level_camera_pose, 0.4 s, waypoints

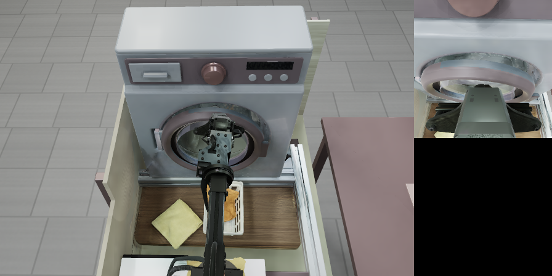R 10 605 479, -1 69 73, 100 0 1, 0. Camera 927, -2 80 60, 100 2 0
R502651370499569573600500501000

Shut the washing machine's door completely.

R503651373501568574600500498000
